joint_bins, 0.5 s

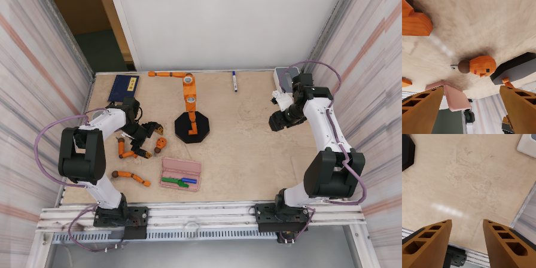R joints -5 84 75 -67 -7 -24, 300 -313 181, 24 9 -97, 34 -94 0, 50. L joints -7 98 61 -52 29 -70, 281 189 71, -4 -48 -87, 89 -42 19, 93. Camera -171 4 939, 50 -1 -87, -2 -100 0

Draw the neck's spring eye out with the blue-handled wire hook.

128 128 128 128 128 128 135 128 128 129 127 128 129 255
